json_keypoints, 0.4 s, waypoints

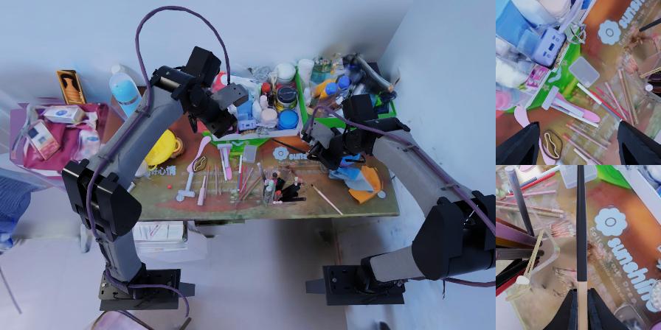R 326 -176 151, 20 50 -84, 87 -49 -8, 7. L 394 61 221, 21 -39 -90, -81 -58 7, 53. Camera -23 13 854, 42 -1 -91, -2 -100 0
{"right": {"points": [302.0, -236.0, 252.8, 314.4, -170.0, 152.5, 337.4, -182.9, 150.4]}, "left": {"points": [368.8, 108.6, 328.3, 363.7, 40.3, 223.1, 423.5, 82.6, 218.3]}}

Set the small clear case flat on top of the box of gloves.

{"right": {"points": [223.0, -306.2, 190.1, 257.9, -252.1, 88.3, 272.3, -266.0, 87.8]}, "left": {"points": [375.5, 35.5, 266.9, 398.4, -18.3, 155.7, 435.2, 46.7, 156.9]}}
